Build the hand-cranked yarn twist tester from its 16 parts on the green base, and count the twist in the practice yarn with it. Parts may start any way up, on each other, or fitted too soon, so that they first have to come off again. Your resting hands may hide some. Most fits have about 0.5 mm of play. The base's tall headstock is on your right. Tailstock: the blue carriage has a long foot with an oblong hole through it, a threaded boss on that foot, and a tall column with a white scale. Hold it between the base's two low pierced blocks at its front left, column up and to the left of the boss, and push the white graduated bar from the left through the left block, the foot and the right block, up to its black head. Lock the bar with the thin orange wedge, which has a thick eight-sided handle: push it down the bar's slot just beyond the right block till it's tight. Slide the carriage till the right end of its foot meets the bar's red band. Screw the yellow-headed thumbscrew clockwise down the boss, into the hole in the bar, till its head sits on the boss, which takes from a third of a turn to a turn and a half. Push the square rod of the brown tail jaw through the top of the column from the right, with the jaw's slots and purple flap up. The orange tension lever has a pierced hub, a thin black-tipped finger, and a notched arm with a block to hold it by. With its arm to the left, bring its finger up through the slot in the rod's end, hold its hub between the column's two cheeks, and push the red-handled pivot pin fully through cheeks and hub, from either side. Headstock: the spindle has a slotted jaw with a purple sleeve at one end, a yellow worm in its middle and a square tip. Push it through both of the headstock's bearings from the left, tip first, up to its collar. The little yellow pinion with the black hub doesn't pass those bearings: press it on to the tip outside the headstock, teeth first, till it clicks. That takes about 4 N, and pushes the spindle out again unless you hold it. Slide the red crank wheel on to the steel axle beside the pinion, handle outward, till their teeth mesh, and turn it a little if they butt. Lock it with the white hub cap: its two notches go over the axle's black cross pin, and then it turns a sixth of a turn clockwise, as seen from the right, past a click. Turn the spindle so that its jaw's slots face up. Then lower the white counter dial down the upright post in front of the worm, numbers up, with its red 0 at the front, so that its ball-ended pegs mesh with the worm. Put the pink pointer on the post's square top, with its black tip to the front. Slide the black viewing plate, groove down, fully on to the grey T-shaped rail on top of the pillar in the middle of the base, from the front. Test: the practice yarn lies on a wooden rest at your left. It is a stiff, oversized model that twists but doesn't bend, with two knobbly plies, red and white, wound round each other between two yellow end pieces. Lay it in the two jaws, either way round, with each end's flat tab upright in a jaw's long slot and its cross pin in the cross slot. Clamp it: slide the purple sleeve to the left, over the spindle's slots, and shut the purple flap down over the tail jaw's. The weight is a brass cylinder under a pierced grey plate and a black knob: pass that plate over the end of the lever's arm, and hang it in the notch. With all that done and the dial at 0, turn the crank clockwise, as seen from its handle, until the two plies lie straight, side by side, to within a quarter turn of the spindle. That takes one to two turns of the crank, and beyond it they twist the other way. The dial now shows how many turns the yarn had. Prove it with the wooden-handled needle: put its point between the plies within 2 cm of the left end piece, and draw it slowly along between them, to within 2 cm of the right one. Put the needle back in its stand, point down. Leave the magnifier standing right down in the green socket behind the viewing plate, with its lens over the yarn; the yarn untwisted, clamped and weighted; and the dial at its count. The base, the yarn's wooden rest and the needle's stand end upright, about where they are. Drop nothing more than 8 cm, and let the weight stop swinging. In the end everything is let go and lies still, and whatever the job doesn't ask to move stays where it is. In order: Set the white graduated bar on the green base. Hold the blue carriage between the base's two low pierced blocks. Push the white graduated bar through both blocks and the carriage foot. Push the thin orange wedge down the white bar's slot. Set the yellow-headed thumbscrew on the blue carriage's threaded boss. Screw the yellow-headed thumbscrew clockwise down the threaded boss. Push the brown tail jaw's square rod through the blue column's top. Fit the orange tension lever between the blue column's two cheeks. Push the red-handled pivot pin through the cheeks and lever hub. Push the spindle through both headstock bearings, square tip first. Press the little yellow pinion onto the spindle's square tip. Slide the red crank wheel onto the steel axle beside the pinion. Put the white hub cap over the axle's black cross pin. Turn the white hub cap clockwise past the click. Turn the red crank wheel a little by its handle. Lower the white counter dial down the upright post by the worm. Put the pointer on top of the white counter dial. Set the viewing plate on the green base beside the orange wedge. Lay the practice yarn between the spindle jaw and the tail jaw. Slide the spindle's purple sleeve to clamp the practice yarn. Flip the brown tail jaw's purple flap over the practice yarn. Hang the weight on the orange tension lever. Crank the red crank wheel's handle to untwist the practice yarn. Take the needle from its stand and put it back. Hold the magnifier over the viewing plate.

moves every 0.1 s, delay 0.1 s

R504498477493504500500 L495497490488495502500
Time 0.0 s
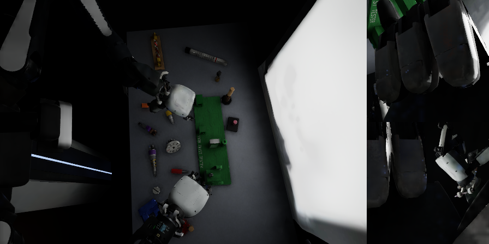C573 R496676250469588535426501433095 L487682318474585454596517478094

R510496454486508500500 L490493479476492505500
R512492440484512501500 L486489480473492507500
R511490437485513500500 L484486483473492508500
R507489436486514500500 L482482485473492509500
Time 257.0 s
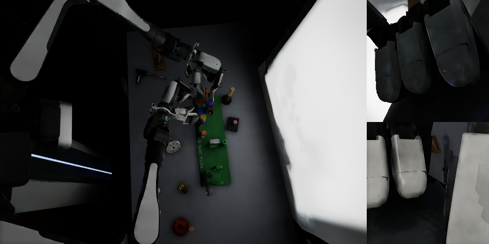C573 R504695335546587517510514401023 L522693344508516402600501509023

L500500500500500500505
hold
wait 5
R490493490506510508529 L499496513
R480486480513519516529 L498493526
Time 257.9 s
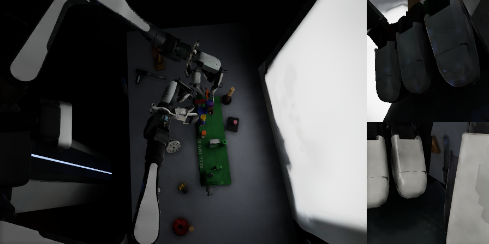C573 R504695334544588517507515401026 L522692344508514401600501509024

R476485479516521518522 L500484528
R478488481516521518513 L501475522
R482493482516522518509 L501480511
R484496483516523518506 L500491505
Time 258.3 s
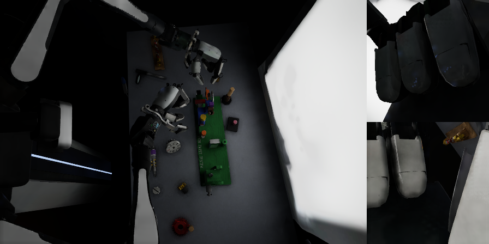C573 R496691327526593525472532410046 L522686352509515402600501509024

R483499484516523518505
R483501485516522518505 L499502497
R482504486516522519505 L499502498
R482506486515522519500 L499502498
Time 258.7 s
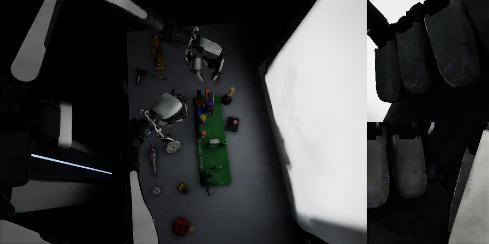C573 R491691320512591540435537434047 L522684353509516402600500509024

R481509486515522518500
R480511485515522518500
R476520481515521519500
R473526478515521519500
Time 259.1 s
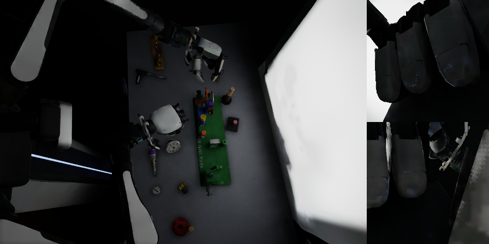C573 R485695314503581558410527467048 L522684353509516402600500509024

R482520484507513511500
R491509493500504503500
R497500501
R498498503
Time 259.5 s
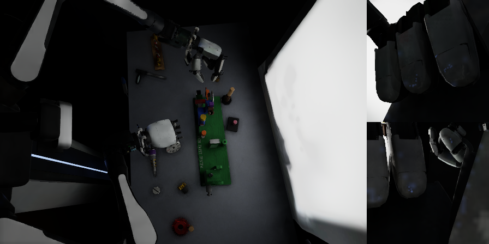C573 R479702308502576565403516484048 L522685353509515402600500509024

R499499503
R499499502
hold
hold
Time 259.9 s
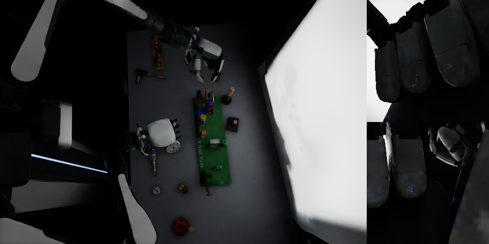C573 R479702308502576565403516484048 L522685353509515402600500509024

hold
R495482490500500500492
R490465479500500500492
R489468469
R491481463
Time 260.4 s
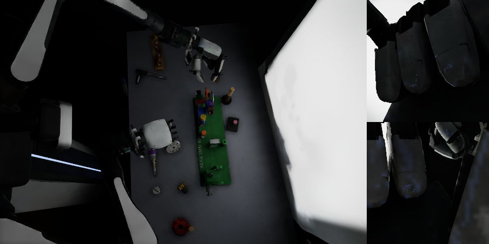C573 R475694305501576565403516482046 L522685353509515402600500509024

R491493461
R490509461
R490519463
R489526463
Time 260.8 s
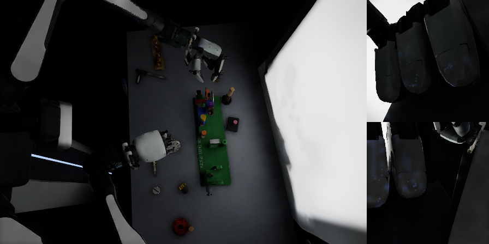C573 R471691294502574567403519482045 L522685353509515402600500509024

R490531471497501502500
R494530481497501502500
R496527488
R497523492
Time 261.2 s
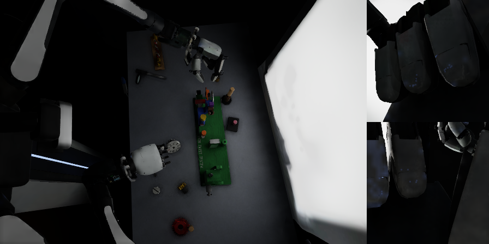C573 R469700285502575566403517483045 L522685353509515402600500509024

R496517495
R498514498
R499511501
R499510502
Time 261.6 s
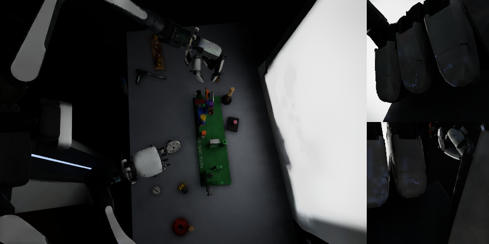C573 R468705284502576565403517483045 L522685353509515402600500509024

R499509503
R499510503
R500510503
R500507502
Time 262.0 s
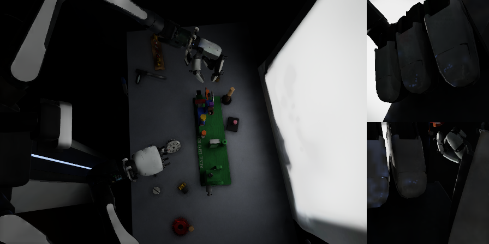C573 R468708285502576565403517483045 L522685353509515402600500509024

R499504500
R499502499
R500502499
R500502499
R500502499
hold
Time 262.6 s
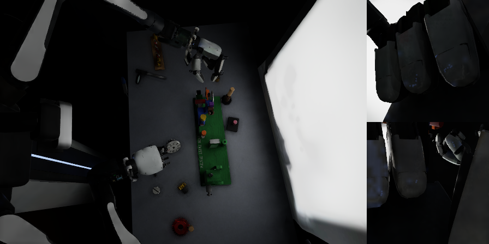C573 R468709286502576565403517483045 L522685353509515402600500509024

hold
hold
R500502501
R500505502
R500506502
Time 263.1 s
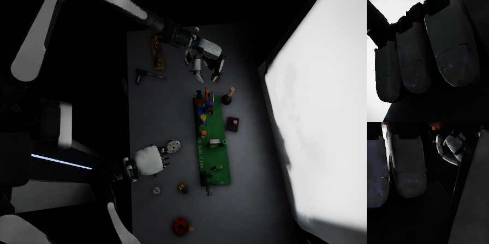C573 R468710286502576565403517483045 L522685353509515402600500509024

R500506501
R500500500
hold
hold
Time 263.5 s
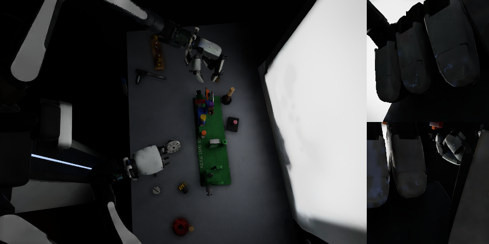C573 R468710286503576565403518483045 L522685353509515402600500509024

hold
R499501500500500500460
R500501501500500500460
R501500500500500500472
R501500500500500499477
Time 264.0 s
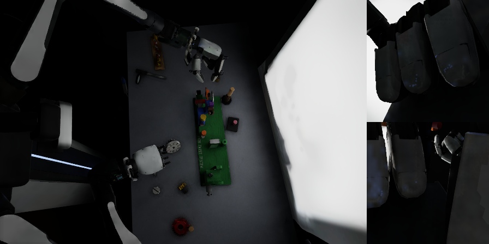C573 R467711286502576565403517483027 L522685353509515402600500509024

R501500499500501499477
R501500500500501500477
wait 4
R500487500 L495486495511502496540
R500473500 L490473489522504491540
R512456505 L488465485522504489540
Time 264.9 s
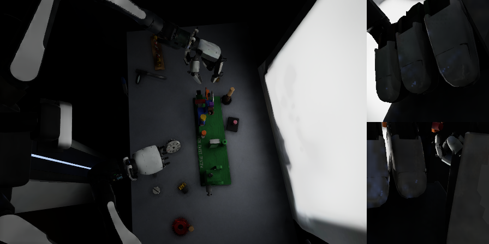C573 R467710286501577564402515484027 L520685352507529404600496506041

R527443512502500499490 L489469488522503489540
R547445518501502499490 L488479488522504490535
R561450523501503499490 L488485486521505491524
R571458526501503499490 L488490486522504490515
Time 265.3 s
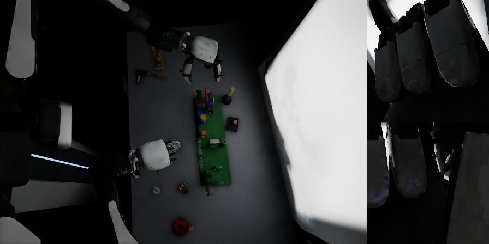C573 R475696289497579561401508485027 L517675348509560421598479495080

R576463526501504498490 L488493485522504490509
R578470524500504499490 L488496483521505491506
R577475524499504500490 L489499483521505490505
R576484521499505501490 L487507482522505490500
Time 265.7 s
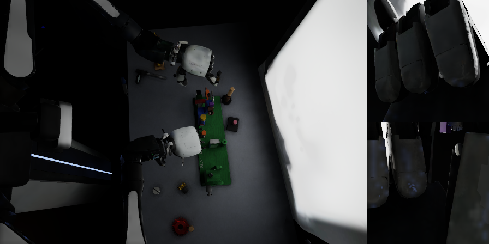C573 R500687296496582558401503489027 L513674345515584448593470479088

R574491521500505501490 L485514480522505490500
R554501506 L487513481511504496500
R534507492 L492508486
R514507490 L498501496
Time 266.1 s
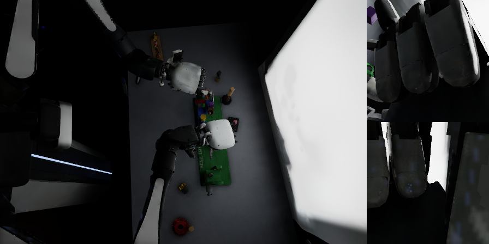C573 R523686300497582557400501493027 L509678339521592468588468465089

R505505493 L501498502
R502501497 L501499501
R502498499 L501499502
R502498500
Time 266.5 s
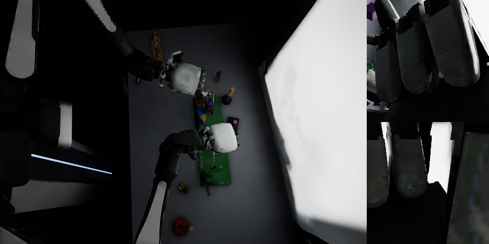C573 R525688298497582557400500493027 L509678338521592468588467466089

R502498500
R502498500
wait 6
R501498498500497500490
R502496497500495500490
R503495496500496500490
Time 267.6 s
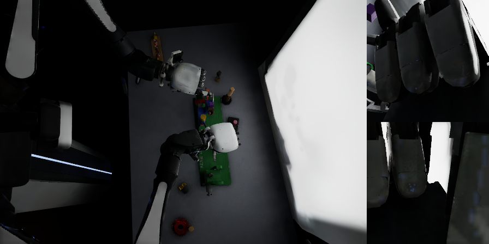C573 R525687299496582557400501491027 L509677339522592468588467466089

R503496494
R501498492
R500500493
R499500493
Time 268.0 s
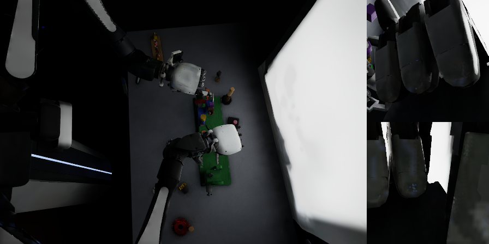C573 R527686296495582557401501489027 L509677339522592468588467466089

R499501492
R499502492
R499502495
R498502497
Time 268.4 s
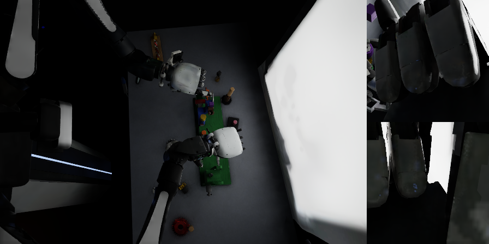C573 R528685294495582557401502489027 L509677339522592468588467466089

R497502500
R497502500
R497502500
R497502500
R498501500
hold
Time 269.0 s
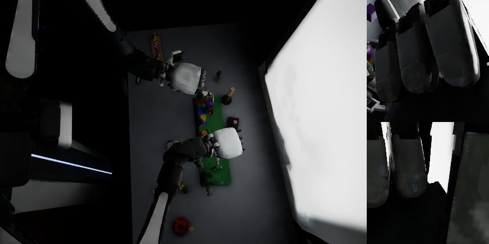C573 R527685294495582557401502489027 L509677339522592468588467466089

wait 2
R500501497501499500490
R500502494
R500502491
R500501490
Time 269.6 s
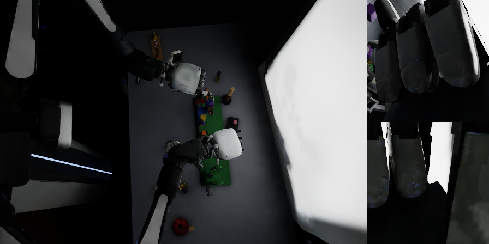C573 R527686293494582557401502487027 L509677339522592468588467466089

R501500493
R501500494
R501500493
R500500493
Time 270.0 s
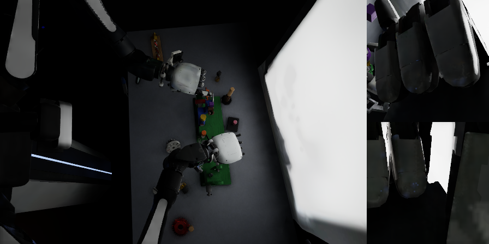C573 R527686290494582557401501488027 L509677339522592468588467466089

R501499492
R501499492
R501500493
R501500496
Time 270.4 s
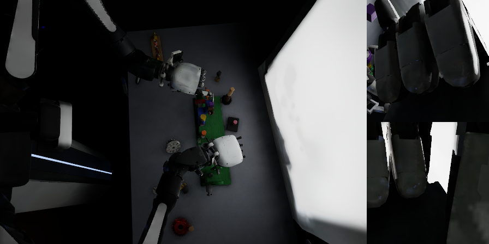C573 R527686287494582557401502488027 L509677339522592468588467466089

R500500498
hold
hold
hold
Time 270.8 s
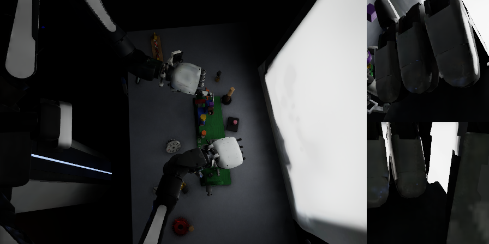C573 R527686286494582557401501488027 L509677339522592468588467466089

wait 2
R501500497
R501500494
R501500493
R502500492
R501500492
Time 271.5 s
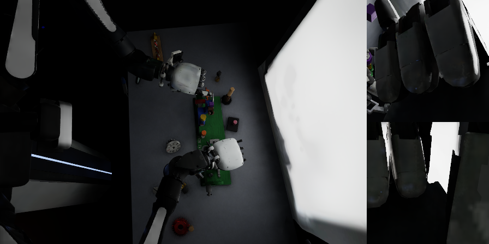C573 R527686285494582558401502487027 L509677339522592468588467466089

R501500493
R502500491
R502500491
R502500492
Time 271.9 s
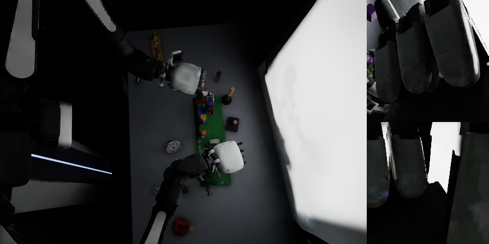C573 R527686283494582558401502487027 L509677339522592468588467466089

R501500492
R501500491
R501500492
R502499492
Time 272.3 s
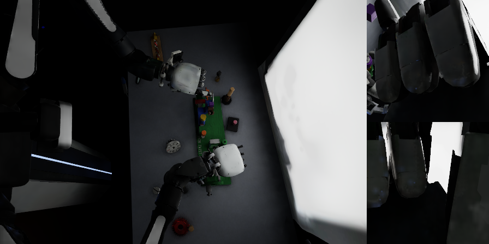C573 R528686280494581558401502487027 L509677339522592468588467466089

R502499491
R501500492
R501500492
R502500491
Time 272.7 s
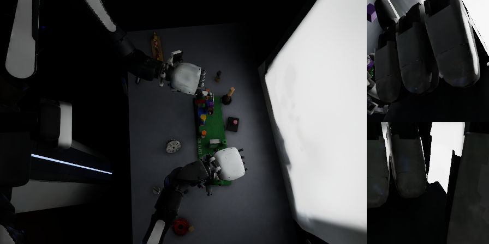C573 R528686278494582557401502487027 L509677339522592468588467466089

R502500492
R502500492
R501500491
R502499491
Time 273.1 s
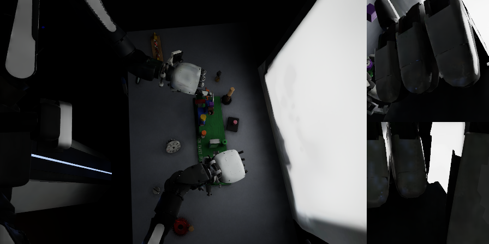C573 R528686276493581558401501487027 L509677339522592468588467466089

R502499490
R502500491
R502500492
R501500494
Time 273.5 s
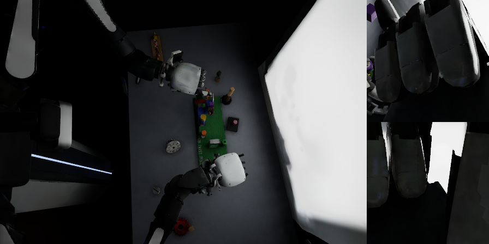C573 R528686274493581558401501487027 L509677339522592468588467466089

R500500500500500500490
hold
R501500500
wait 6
R499499495
R498498494
R499498494
R502500495
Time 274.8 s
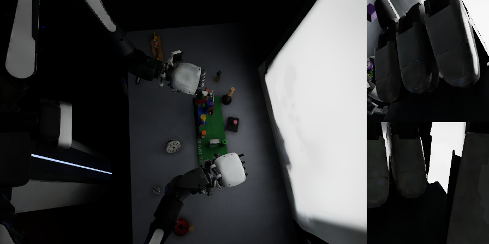C573 R528686274493581559401502486027 L509677339522592468588467466089

R506503496500502500490
R507503496499503500490
R504501497499503500490
R501497495499503499490
R498494492499502499490
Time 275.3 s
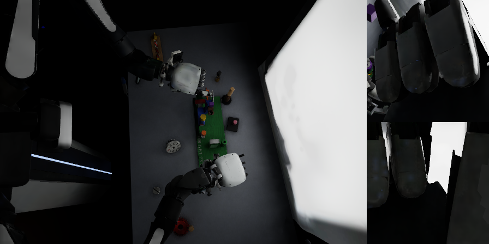C573 R528686274493580559401501487027 L509677339522592468588467466089

R498494493500499499490
R500497492
R505500493
R507503494
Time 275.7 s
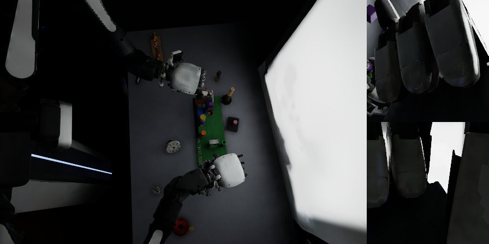C573 R527686274492581559401501486027 L509677339522592468588467466089

R507504495
R500500500500500500490
R500500500
hold
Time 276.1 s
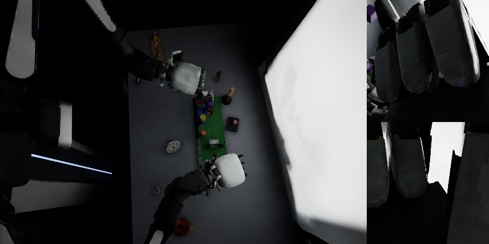C573 R527686274492580559401501485027 L509677339522592468588467466089

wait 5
R501500499500500500523
R501500499500500500523
R501500500500500500519
R499500501501500501511
R499500501501500501507
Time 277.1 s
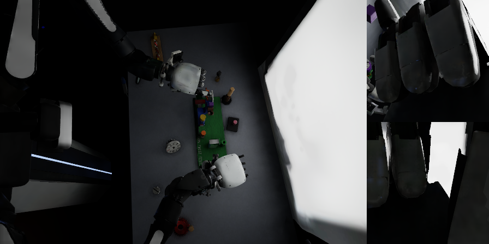C573 R528686273493581559401502486038 L509677339522592468588467466089

R499500501500500500506
R499500501500500500505
hold
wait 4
R501490496 L496497473496507501466
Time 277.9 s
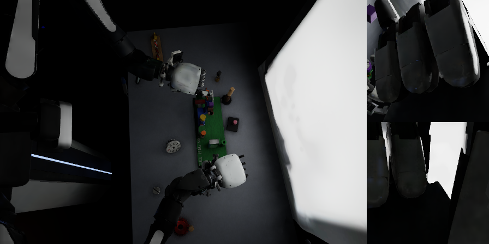C573 R528686273493581559401502486039 L509677339522592468588467466089

R501479492 L492493448493515502466
R506466493502500498500 L485495433493521503477
R511459495505500496500 L480500430494523505491
R526462488504500496500 L475505432496524507500
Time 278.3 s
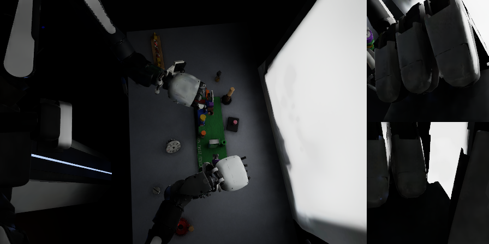C573 R528679271492580559401501486039 L506675322513590458581466452060

R540468479503501497500 L472508434498525508500
R544487469500502499500 L468513438502526508500
R542505461497503501500 L464517440504527508500
R526508474498503502500 L461523445508527509500
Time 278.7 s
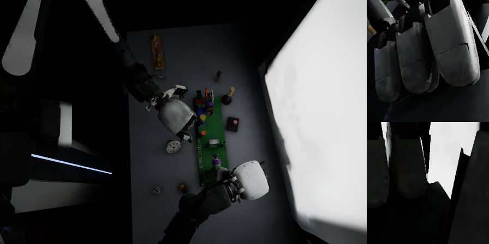C573 R540671265492580560401503484039 L495679298488589457564473428059

R512505488 L459528449513528509500
L463532458518527508500
R498501504 L468534465522525505500
R499501502 L482532471526519500500
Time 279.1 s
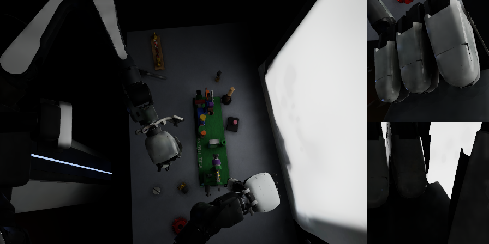C573 R545673258494581559401502487039 L481690281466593483537496407059

L494529475529514494500
L516519474530507483500
L527508468527501478500
L528495458518494475500
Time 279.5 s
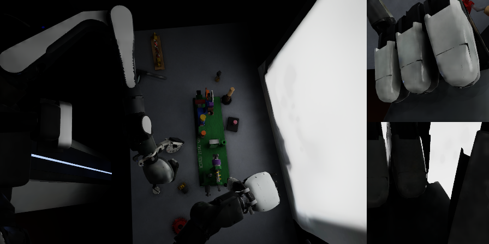C573 R545673259493581558401502486039 L483700273478594527529532410059

L526489453512488474500
L511497448506485475500
L496508445502482477500
L488511462501490488500
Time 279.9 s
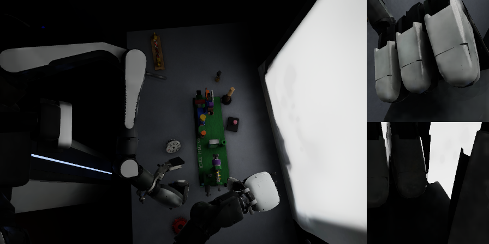C573 R545673259493581558401502486039 L493697259501594534557527422059

L487507480501499497500
L496501495
L502499502
hold
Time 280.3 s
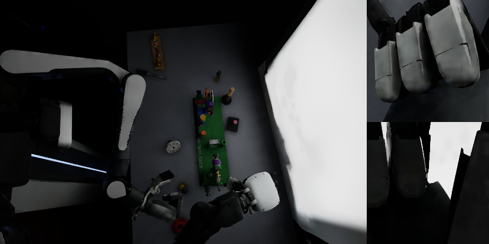C573 R545673259493581558401502486040 L488700251505594535562524425059

hold
hold
L513500494
L524499489
L526498488
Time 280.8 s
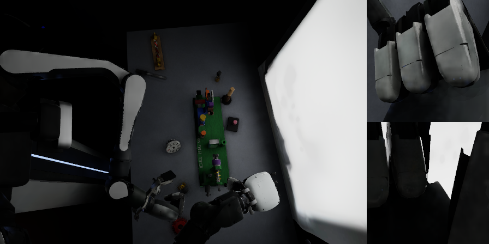C573 R545673259493581558401502486040 L491701251505593535562525426059

L517506493
L507514497
L501517500
L500515500
